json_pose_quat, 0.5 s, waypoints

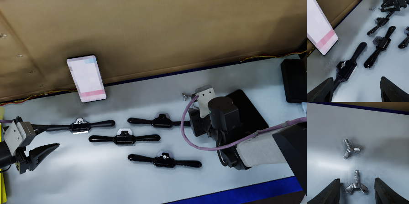R 390 -138 15, 76 15 -64, 19 -98 0, 38. L 349 273 111, 36 -83 -44, -91 -40 1, 53. Camera 112 50 739, 41 -8 -91, -19 -98 0
{"right": {"position": [0.390, -0.138, 0.015], "rotation": [0.040, -0.900, -0.089, -0.424], "gripper": 0.038}, "left": {"position": [0.349, 0.273, 0.111], "rotation": [0.293, 0.711, -0.461, 0.443], "gripper": 0.053}}

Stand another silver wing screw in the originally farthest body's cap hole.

{"right": {"rotation": [0.039, -0.903, -0.087, -0.419], "gripper": 0.032}, "left": {"position": [0.349, 0.272, 0.111], "rotation": [0.292, 0.711, -0.463, 0.441], "gripper": 0.052}}
